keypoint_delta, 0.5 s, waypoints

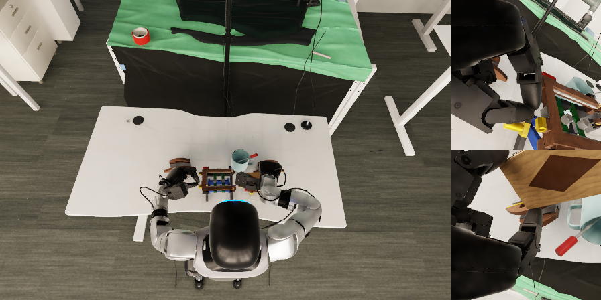R 174 1007 438, 0 100 -1, -3 1 100, 61, tips 0 45 133, -3 119 128, -44 44 62. L -95 1017 423, 74 67 -2, -33 33 -88, 0, tips 19 -79 124, 19 -81 127, -33 -36 59. Camera 1129, 2 87 50, 100 -2 0

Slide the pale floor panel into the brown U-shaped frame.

R497496500497501549500498462i500500500 L500500500500500500500500500t500500500
